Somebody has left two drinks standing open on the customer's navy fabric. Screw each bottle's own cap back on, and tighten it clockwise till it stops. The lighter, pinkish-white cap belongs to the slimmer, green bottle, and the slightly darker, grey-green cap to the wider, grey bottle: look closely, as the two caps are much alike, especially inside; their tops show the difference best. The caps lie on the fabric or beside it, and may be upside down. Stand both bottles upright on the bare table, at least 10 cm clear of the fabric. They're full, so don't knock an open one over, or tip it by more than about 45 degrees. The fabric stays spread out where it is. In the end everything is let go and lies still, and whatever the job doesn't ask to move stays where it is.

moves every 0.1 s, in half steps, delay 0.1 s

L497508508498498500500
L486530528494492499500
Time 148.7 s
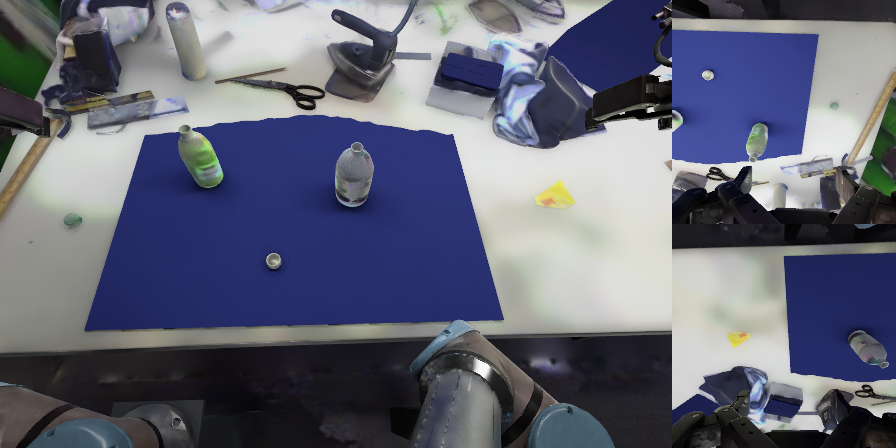C563 R593587325499589546400499500087 L407591321495590543400497496087

L468568558486484498500
L442614591478476497500
L411668614470466496500
L373720623463460493500
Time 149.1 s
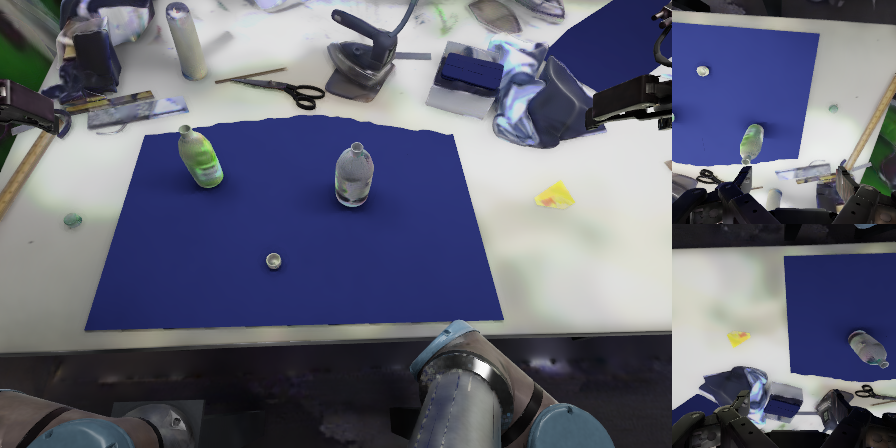C563 R593587325499589546400499500087 L403599329493593537401497489087

L391686595471466494500
L364720581467462490500
L397666551477472491500
L372706540473466488500
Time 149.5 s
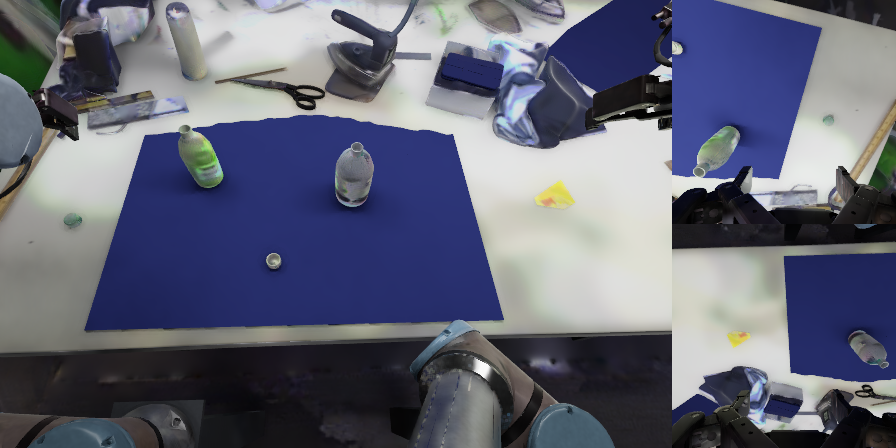C563 R593587325499589546400499500087 L388624341491597522404497474087

L350742521470462486500
L376700510475470489500
L366722491474466487500
L370722473476468485500
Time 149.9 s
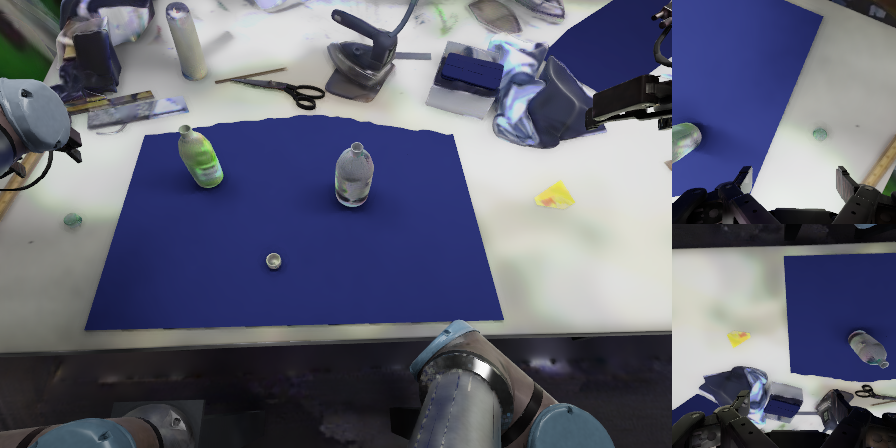C563 R593587325499589546400499500087 L372649344494599511408498461087

L399674473481474488500
L408664464483476488500
L432626467487482490500
L453588474493488493500
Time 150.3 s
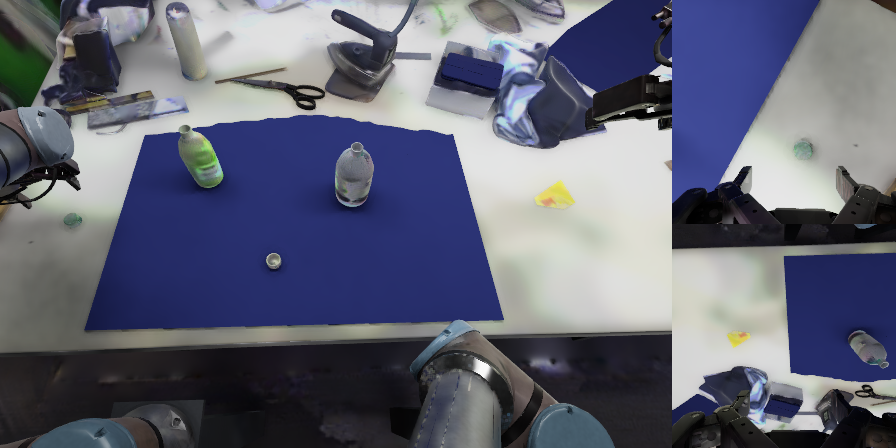C563 R593587325499589546400499500087 L360671341498600502413499451087

L472556482495492495500
L485530490
L493516495
L496508498
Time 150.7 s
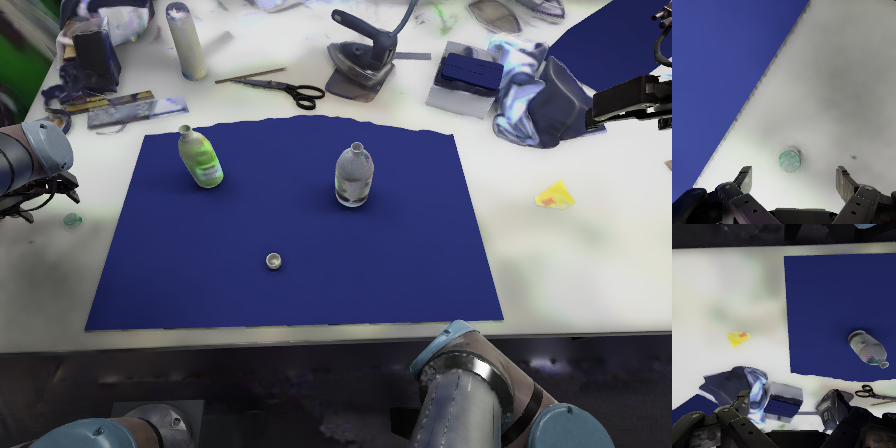C563 R593587325499589546400499500087 L357677339500600500414500448087

L498504500
hold
hold
hold
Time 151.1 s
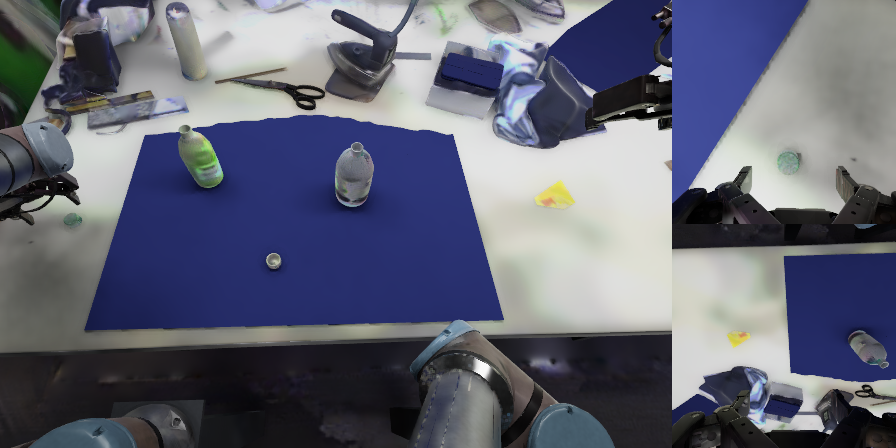C563 R593587325499589546400499500087 L356678339500600499415500448087

hold
L502504502500500500460
L504510502500500500460
L506518503500500500460
L508526503
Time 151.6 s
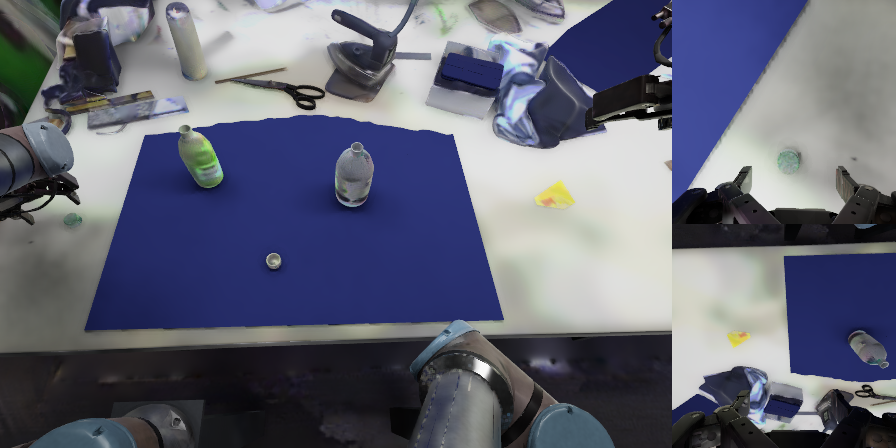C563 R593587325499589546400499500087 L356678339500600500415500448075

L508532501500500500470
L506536499500500500485
L506538499
L504540499
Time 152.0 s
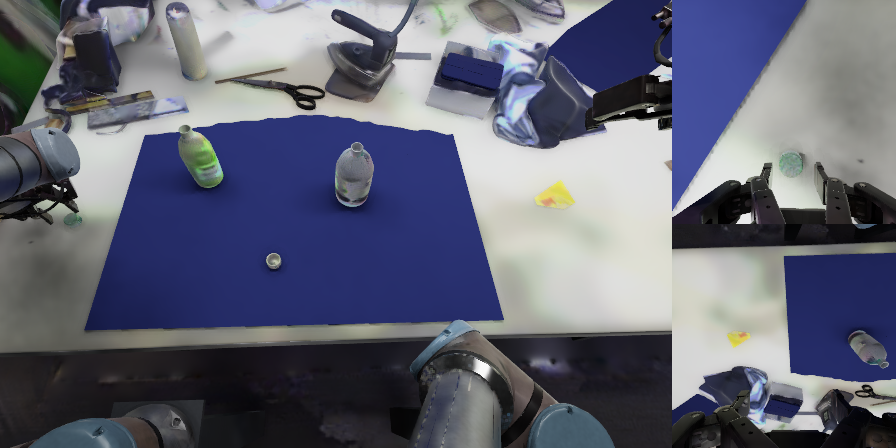C563 R593587325499589546400499500087 L357682340500600500415500448046

L504536499
L502534498
L502528498
L502522498
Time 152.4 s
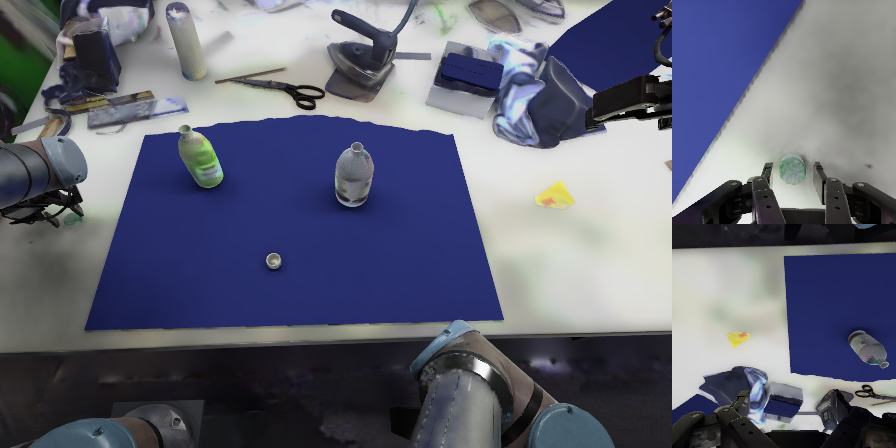C563 R593587325499589546400499500087 L357686340500600500415500448046

L502518498500500500472
L502514498500500500472
L502510496500500500472
L502506496
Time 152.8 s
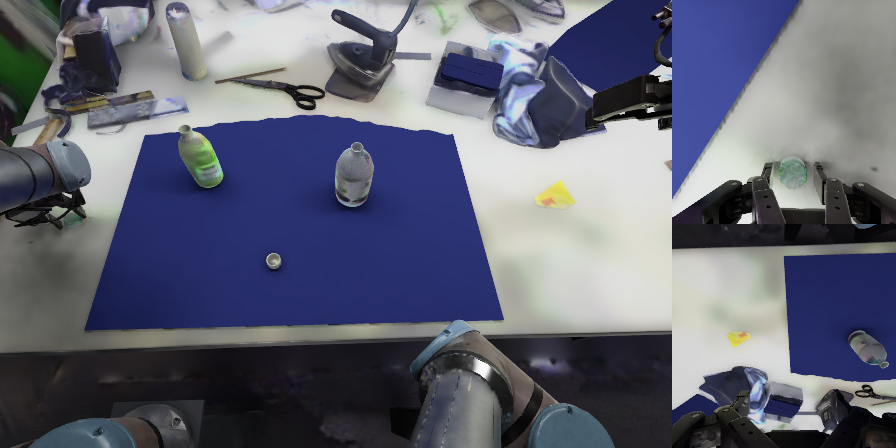C563 R593587325499589546400499500087 L357688340500600500415500448034

L502502496500500500483
L502500498500500500487
L502498498498500500487
L502494498498500500487
L502486498
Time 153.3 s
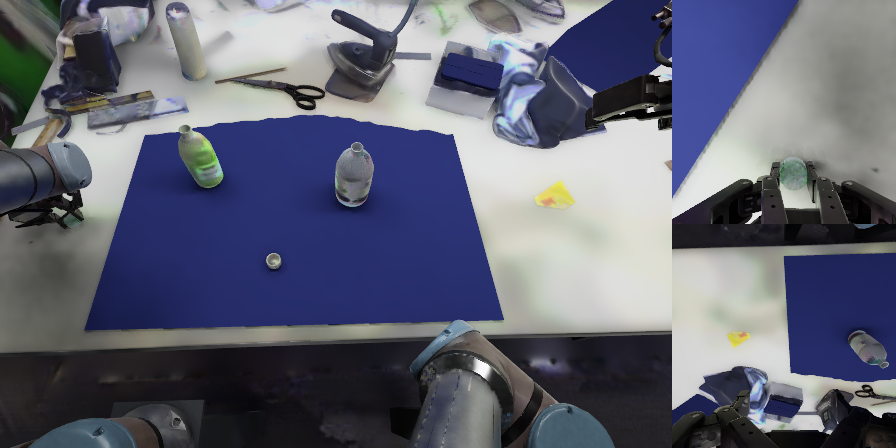C563 R593587325499589546400499500087 L357688340500600500415500447030

L502480498
L502470500
L500464500
L500460500
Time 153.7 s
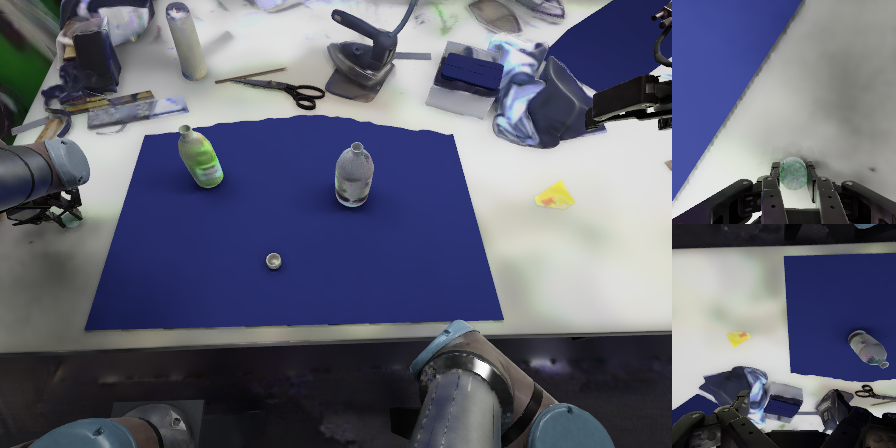C563 R593587325499589546400499500087 L357686339500600499415500447030

L500458500
L500468500
L500476500
L500486500
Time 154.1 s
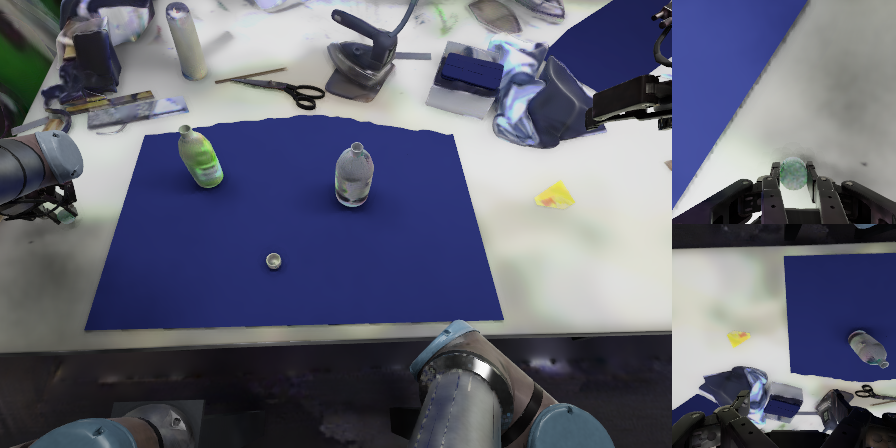C563 R593587325499589546400499500087 L357682339500600499415500447030

L500492500
L500494498
L500496498
hold
